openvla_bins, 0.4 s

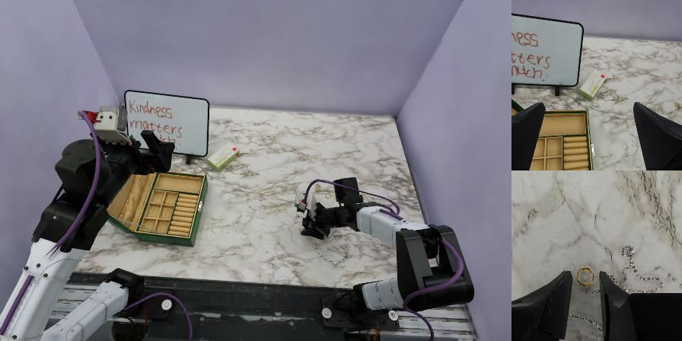R 151 175 936, -73 21 65, 23 -82 52, 29. L -235 -60 687, 25 -70 67, 96 6 -29, 87. Camera 900, 3 -57 -82

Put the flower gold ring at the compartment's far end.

128 135 132 119 128 126 86 128 128 128 128 128 128 255
